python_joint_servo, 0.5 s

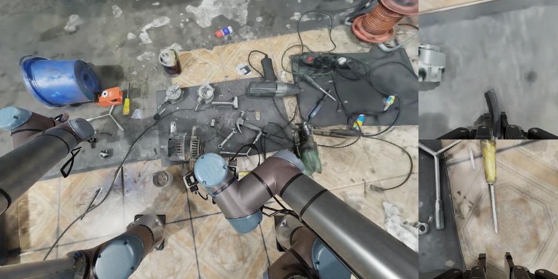R joints 126 -88 125 -127 -90 -47, 264 38 98, -1 0 -100, -99 11 1, 25. L joints 114 -68 116 -137 -90 25, 421 658 17, 0 0 -100, 1 100 0, 13. Camera 258 40 739, 23 1 -97, 0 -100 -1
right.servo_j([2.198, -1.533, 2.185, -2.210, -1.574, -0.822])
right.gripper.move(0.025)
left.servo_j([1.997, -1.187, 2.019, -2.399, -1.565, 0.445])
left.gripper.move(0.013)

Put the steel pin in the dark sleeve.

right.servo_j([1.811, -1.742, 2.444, -2.268, -1.581, -1.414])
left.gripper.move(0.000)
